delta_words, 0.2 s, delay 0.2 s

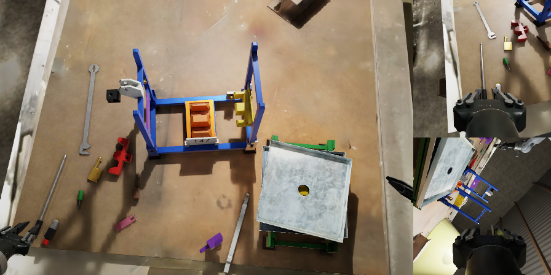R 426 886 194, -85 -5 52, -26 -82 -51, 27. L -469 1073 118, 7 85 52, 95 10 -30, 25. Camera 1149, 0 95 32, 100 0 0

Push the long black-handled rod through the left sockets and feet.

R right 0 close 1 L left 11 down 25 near 29 tipnear 2 ccw 4 tipleft 3 close 1
